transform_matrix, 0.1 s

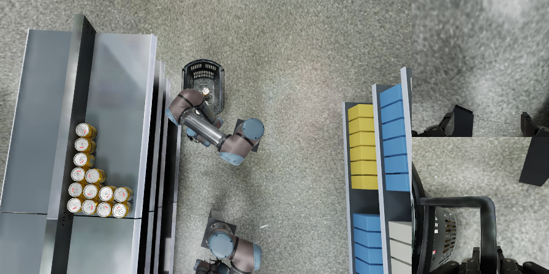R 303 -350 -854, -14 -26 -96, -31 93 -20, 24. L -50 578 -914, 21 -37 -91, 87 50 0, 88. Camera 155 28 1300, 5 -15 -99, -96 -29 0
right matrix: -0.942 -0.305 -0.140 0.303 -0.263 0.930 -0.256 -0.350 0.208 -0.204 -0.957 -0.854; gripper: 0.024
left matrix: -0.451 0.867 0.214 -0.050 0.786 0.499 -0.366 0.578 -0.424 0.003 -0.906 -0.914; gripper: 0.088

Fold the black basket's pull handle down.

right matrix: -0.943 -0.304 -0.138 0.304 -0.263 0.930 -0.255 -0.350 0.206 -0.204 -0.957 -0.853; gripper: 0.061
left matrix: -0.451 0.867 0.213 -0.050 0.786 0.499 -0.366 0.578 -0.424 0.003 -0.906 -0.914
